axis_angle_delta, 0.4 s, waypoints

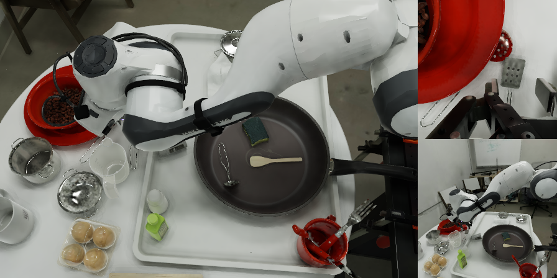R 811 -98 51, 11 -23 -97, -94 -33 -3, 49. Camera 557 303 785, 6 -45 -89, -99 -13 -1

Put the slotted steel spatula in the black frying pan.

position: 0.0 -0.9 -4.0; rotation: -0.08 -0.42 -0.91 1.3; gripper: 4.9
